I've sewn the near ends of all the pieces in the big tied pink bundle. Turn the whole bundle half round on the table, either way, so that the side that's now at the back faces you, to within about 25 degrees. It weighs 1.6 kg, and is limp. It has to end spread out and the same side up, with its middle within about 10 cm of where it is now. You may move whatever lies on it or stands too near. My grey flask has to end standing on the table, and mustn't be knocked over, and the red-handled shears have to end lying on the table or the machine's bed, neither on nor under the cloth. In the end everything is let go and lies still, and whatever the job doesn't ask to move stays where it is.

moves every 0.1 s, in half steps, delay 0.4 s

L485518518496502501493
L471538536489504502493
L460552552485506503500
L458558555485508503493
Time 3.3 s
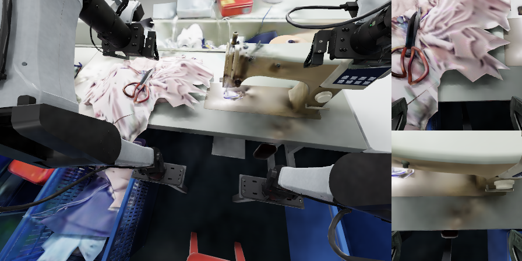C561 R578564331511588546598497482098 L452565355510587548598500481098

L460552556487512504493
L460548554489512502500
L459544558491512503493
L459536562495512503493
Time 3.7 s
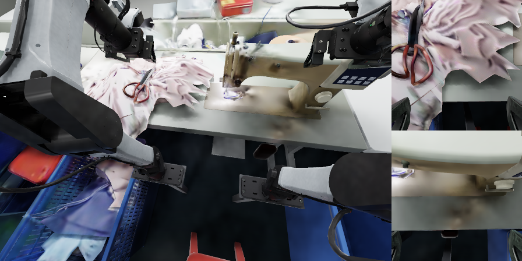C561 R578564331511588546598497482098 L448571360508591542598500482090

L459534562495512503500
L457536561493512503493
L454538563493512505493
L455536559493512505500
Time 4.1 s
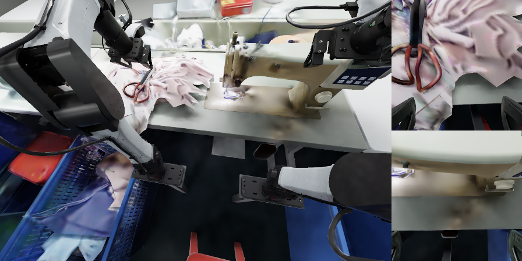C561 R578564331511588546598497482098 L441583368508595531598499479080

L466522541497510506500
L468516531497508504493
L470510529497506504493
L470512531497506504500
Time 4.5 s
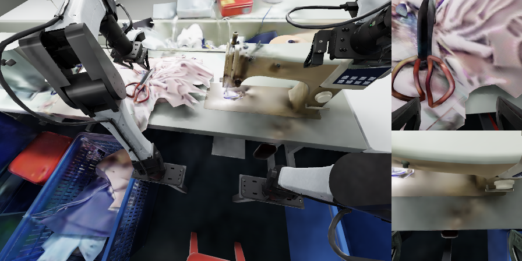C561 R578564331511588546598497482098 L434591378508597524597498475072

L473516526497504504500
L476512520499504504500
L479506517499504504500
L481504517
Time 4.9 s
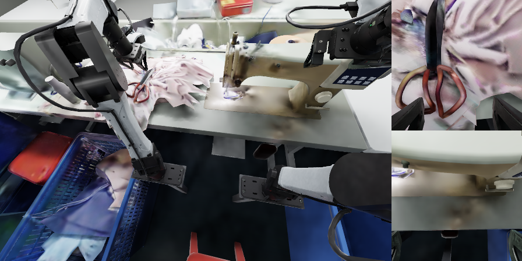C561 R578564331511588546598497482098 L431595383507598520596498473066

L481504517
L479506515500502502500
L479504515498502502500
L484502511
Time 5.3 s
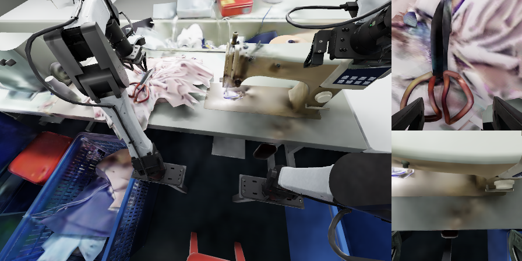C561 R578564331511588546598497482098 L428598386507598517596498472066

L486500510
L489496506
L489494506
L489494504
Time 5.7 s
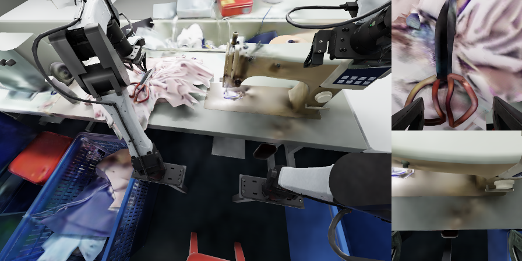C561 R578564331511588546598497482098 L427600388507599515596498471066

L491498503
L496500501
hold
hold
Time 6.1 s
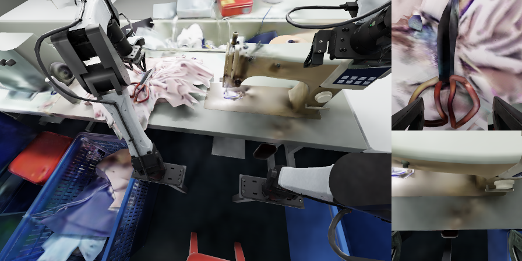C561 R578564331511588546598497482098 L426600388506599515596498471066

hold
hold
L497528508
L493556515
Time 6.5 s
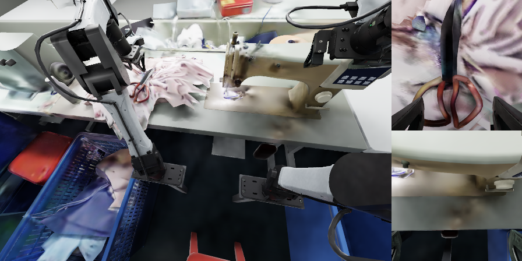C561 R578564331511588546598497482098 L425600389506599516596499470066

L494568511
L495586503492498499495
L495590507494498499495
L497580504494498499500
L500572498492498499500
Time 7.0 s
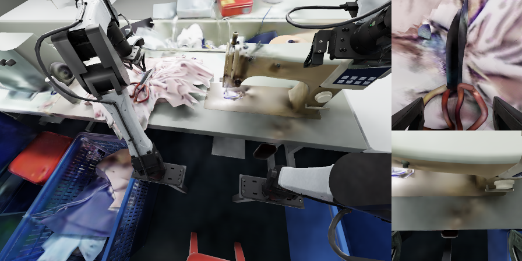C561 R578564331511588546598497482098 L424603392505598519596501470066

L502562498494498499500
L503558496
L505556495494498497500
L508546491494498497460
